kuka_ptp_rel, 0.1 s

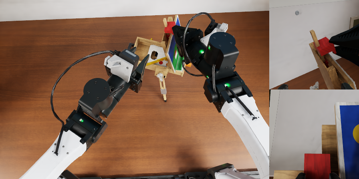R joints 14 78 64 0 -11 74, 430 -113 336, 88 41 -24, -11 -31 -95, 20. L joints -36 69 50 20 0 0, 341 2 358, 81 -59 1, -59 -81 2, 41. Camera 27 32 896, 37 -2 -93, -5 -100 0

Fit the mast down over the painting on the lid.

R: PTP_REL {A1 -0.11, A2 -0.06, A3 -0.54, A4 0.41, A5 -0.09, A6 -0.03}
R: GRIP(0.0)
L: GRIP(41.7)
